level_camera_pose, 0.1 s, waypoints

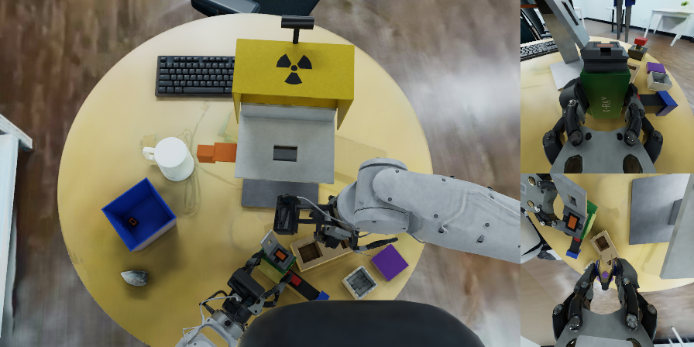R 121 818 170, -26 97 1, 13 3 99, 35. L 33 924 108, 63 10 77, 78 0 -63, 66. Camera 1030, 0 94 33, 100 0 0
R530705293474597501513503599035 L508731277563510577578500437066

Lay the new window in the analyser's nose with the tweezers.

R543720294475597494479501598032 L509730277563509577578499437030
